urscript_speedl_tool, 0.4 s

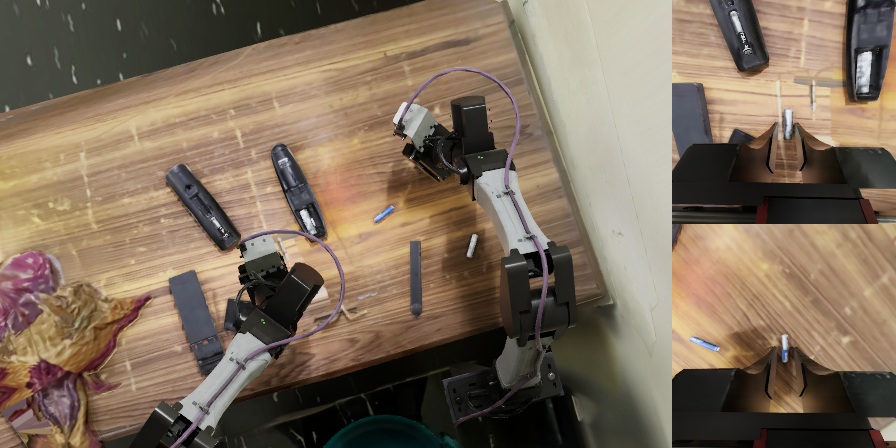R 163 1414 315, -56 77 30, 49 1 87, 27. L -119 1420 84, -21 78 59, 94 0 33, 27. Camera 1438, 0 99 13, 100 0 0

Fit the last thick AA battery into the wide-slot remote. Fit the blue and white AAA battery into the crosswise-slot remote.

speedl(in_tool([0.000, -0.001, -0.002, 0.00, 0.00, 0.00]), a=5) # right
rq_move(177) # right
speedl(in_tool([0.001, 0.000, 0.001, 0.00, 0.00, 0.00]), a=5) # left
rq_move(174) # left
